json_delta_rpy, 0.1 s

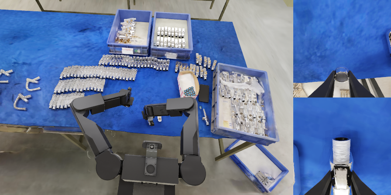R 417 28 24, 0 0 -100, -33 95 0, 28. L 463 197 127, 0 0 -100, -15 -99 0, 23. Camera -111 19 1220, 52 3 -86, 7 -100 1

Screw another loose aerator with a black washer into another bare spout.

{"right": {"position": {"x": 0.3, "y": -0.1, "z": -0.5}, "grip": 0.17}, "left": {"grip": 0.12}}
